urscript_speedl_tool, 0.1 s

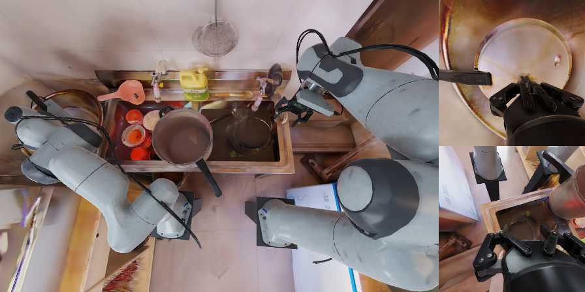R 287 676 312, -33 85 -40, -92 -19 36, 87. L -957 901 390, -26 94 22, 72 34 -61, 9. Camera 911, -2 96 28, 100 2 0

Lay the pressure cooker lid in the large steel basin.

speedl(in_tool([0.000, 0.000, 0.000, 0.00, 0.00, 0.00]), a=5) # right
rq_move(0) # right
speedl(in_tool([0.000, 0.000, 0.000, 0.00, 0.00, 0.00]), a=5) # left
rq_move(245) # left
